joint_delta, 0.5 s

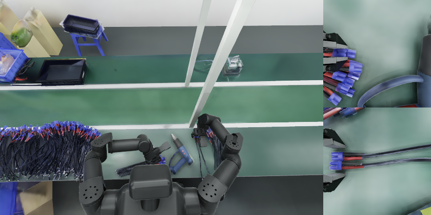R joints -66 -45 86 -60 66 -62 30, 434 -340 14, 0 0 -100, -2 100 0, 50. L joints -62 23 -97 -101 106 58 49, 276 -20 26, 9 -15 -98, -86 -52 0, 17. Camera 29 -38 1274, 47 -2 -88, -3 -100 1

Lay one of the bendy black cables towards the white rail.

R474432464403383462633501 L458541543409655529628491
